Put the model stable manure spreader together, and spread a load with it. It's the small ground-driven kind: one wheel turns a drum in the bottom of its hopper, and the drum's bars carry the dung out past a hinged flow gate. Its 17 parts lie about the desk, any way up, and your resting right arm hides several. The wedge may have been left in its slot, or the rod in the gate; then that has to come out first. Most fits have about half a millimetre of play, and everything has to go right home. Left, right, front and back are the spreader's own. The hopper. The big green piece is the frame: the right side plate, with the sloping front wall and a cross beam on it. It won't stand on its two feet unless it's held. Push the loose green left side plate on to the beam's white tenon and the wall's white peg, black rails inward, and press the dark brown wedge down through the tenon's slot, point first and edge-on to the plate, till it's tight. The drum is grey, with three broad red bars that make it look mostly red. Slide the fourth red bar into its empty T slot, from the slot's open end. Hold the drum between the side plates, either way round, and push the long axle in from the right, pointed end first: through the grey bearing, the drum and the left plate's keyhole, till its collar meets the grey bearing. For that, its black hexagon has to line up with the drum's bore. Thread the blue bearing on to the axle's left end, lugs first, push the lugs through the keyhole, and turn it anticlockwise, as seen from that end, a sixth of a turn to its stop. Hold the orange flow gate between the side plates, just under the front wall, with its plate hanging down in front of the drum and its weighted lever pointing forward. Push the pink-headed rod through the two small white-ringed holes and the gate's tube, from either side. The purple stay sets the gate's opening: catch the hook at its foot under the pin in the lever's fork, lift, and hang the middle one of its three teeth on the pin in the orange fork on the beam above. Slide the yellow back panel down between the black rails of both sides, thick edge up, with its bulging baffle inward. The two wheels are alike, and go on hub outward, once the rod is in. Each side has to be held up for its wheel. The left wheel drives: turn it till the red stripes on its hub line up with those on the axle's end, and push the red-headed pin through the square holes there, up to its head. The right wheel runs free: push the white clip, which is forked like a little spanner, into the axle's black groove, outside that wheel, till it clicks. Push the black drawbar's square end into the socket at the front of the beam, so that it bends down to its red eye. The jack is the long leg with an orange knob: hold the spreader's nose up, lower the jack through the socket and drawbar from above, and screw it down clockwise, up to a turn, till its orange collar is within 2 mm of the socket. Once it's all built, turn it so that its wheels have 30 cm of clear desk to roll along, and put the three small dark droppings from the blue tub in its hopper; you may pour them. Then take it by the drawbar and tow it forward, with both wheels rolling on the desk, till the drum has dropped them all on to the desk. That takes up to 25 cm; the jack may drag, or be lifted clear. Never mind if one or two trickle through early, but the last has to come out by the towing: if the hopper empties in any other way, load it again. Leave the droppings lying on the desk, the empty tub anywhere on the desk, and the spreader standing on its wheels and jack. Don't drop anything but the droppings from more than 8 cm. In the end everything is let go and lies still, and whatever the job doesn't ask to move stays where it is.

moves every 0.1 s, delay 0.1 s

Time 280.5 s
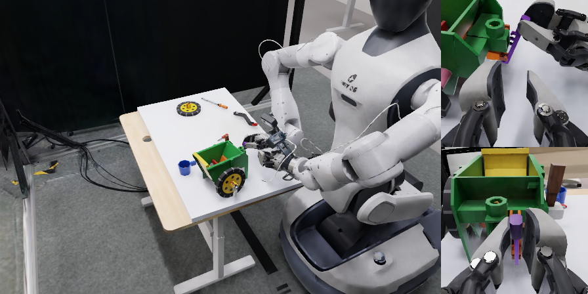C539 R526717517416481449447508584011e567669602 L540713501433523570572498570019e595640407

R500494502
R500491503501501498491
R499490501502500496491
R498489501503499495491
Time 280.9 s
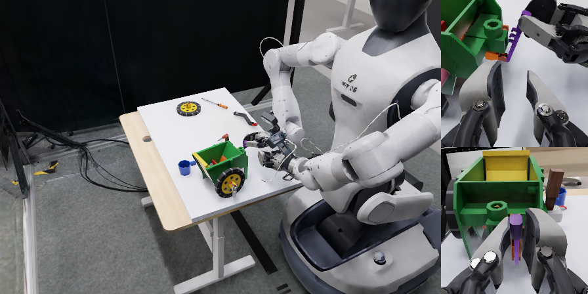C539 R526715518416484449447508585011e569667604 L540713501433523570572498570019e595640407

R498489501504499495491e507484514
R499493501502500497491e507491509
R499497501
hold
